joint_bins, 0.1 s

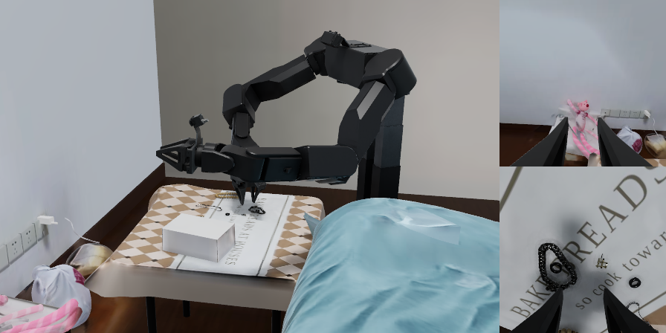R joints -59 19 94 -84 -53 26 72, 371 -28 45, 0 0 -100, 99 14 0, 41. L joints 55 -26 -9 45 32 -41 -10, 711 299 360, 87 -50 5, -50 -87 0, 29. Camera 977 1693 832, -32 -88 -34, -94 34 0

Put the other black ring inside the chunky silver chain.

126 125 128 141 128 137 122 108 128 128 128 128 128 128 128 77
